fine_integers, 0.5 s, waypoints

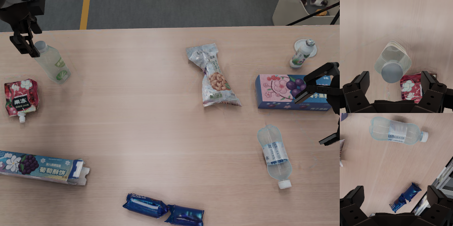R 340 -284 261, -13 39 -91, -95 -31 1, 85. L 623 332 180, -2 0 -100, -100 -8 2, 69. Camera 141 -1 772, 41 -1 -91, -4 -100 -1
33985,-28433,26112,-23078,16810,5019,8493,62334,33178,18028,23026,-21206,-176,6942

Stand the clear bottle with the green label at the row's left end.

33978,-28434,26108,-23078,16813,5014,8492,62945,33352,15743,23150,-21250,-27,6963
